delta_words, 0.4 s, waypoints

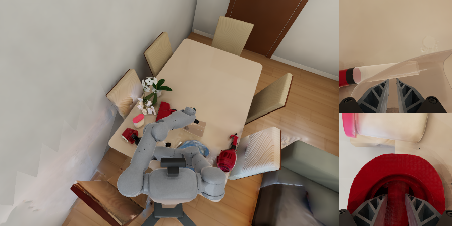R -264 1339 570, -66 33 68, 31 94 -16, 19. L 202 1280 683, 21 91 36, 86 1 -51, 9. Camera 1389, 2 86 50, 100 -2 0

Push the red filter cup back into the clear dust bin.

R right 40 up 55 near 4 tipaway 0 close 19 L left 3 down 16 near 15 tipnear 2 tipleft 1 open 1
